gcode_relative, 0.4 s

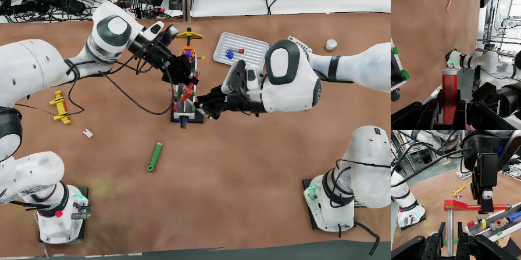R 208 -16 416, 26 82 -51, 90 -40 -18, 24. L 291 3 403, -43 -76 -49, -4 -53 85, 24. Camera -271 20 1221, 43 -2 -90, -4 -100 0

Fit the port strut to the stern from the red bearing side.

T1 G91 G1 X-3.2 Y-10.6 Z6.5 A0.0 B0.0 C0.0 S24.5
T2 G91 G1 X0.0 Y0.0 Z0.0 A-0.1 B-0.1 C-0.1 S0.0
